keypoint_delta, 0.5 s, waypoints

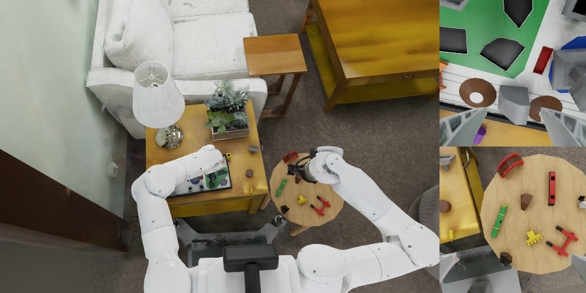R 330 1117 358, 4 98 20, 99 0 -17, 108. L -83 1362 497, -12 96 26, -90 0 -43, 49. Camera 1433, -1 92 40, 100 1 0

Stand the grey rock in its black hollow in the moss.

R500500500500500500500500500 L495542509498499505505496510
